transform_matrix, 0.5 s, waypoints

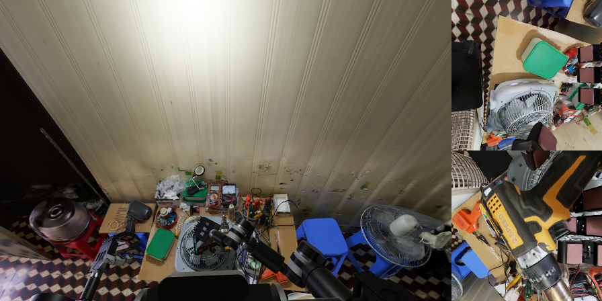R 434 23 262, -32 40 -86, 89 -19 -42, 32, tips -35 80 174, -30 134 162, -29 154 136, -20 159 98. L 387 446 305, 46 -88 15, -68 -24 69, 84, tips -26 -96 159, -2 -183 189, -7 -206 164, -9 -224 134. Camera -48 -41 1521, 69 -2 -73, -4 -100 -1
right matrix: 0.335 0.885 -0.323 0.434 0.895 -0.192 0.402 0.023 0.294 -0.424 -0.857 0.262; gripper: 0.032; thumb: -0.035 0.080 0.174; index: -0.030 0.134 0.162; middle: -0.029 0.154 0.136; ring: -0.020 0.159 0.098
left matrix: 0.573 -0.681 0.457 0.387 0.418 -0.237 -0.877 0.446 0.705 0.693 0.149 0.305; gripper: 0.084; thumb: -0.026 -0.096 0.159; index: -0.002 -0.183 0.189; middle: -0.007 -0.206 0.164; ring: -0.009 -0.224 0.134

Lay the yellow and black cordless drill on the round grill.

right matrix: 0.326 0.888 -0.325 0.441 0.901 -0.188 0.390 0.051 0.285 -0.420 -0.862 0.260; gripper: 0.030; index: -0.029 0.135 0.163; middle: -0.028 0.155 0.137; ring: -0.022 0.159 0.098
left matrix: 0.572 -0.681 0.457 0.388 0.419 -0.237 -0.877 0.446 0.705 0.693 0.150 0.305; gripper: 0.083; thumb: -0.026 -0.097 0.159; middle: -0.008 -0.206 0.164; ring: -0.009 -0.223 0.134
